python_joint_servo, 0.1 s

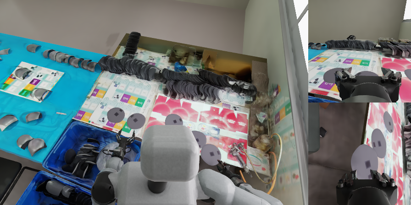R joints 9 -31 -110 116 -23 5 18, 215 -422 52, 70 18 -69, 70 -4 71, 43. L joints 98 -75 -33 -130 -11 18 0, 413 207 176, 95 -14 -27, -14 -99 1, 89. Camera -125 -8 1347, 55 2 -84, 1 -100 -2
right.servo_j([0.153, -0.548, -1.923, 2.032, -0.402, 0.085, 0.322])
right.gripper.move(0.043)
left.servo_j([1.712, -1.309, -0.576, -2.261, -0.190, 0.310, 0.008])
left.gripper.move(0.089)

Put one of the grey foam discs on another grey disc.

right.servo_j([0.161, -0.500, -1.980, 1.969, -0.596, 0.039, 0.400])
right.gripper.move(0.042)
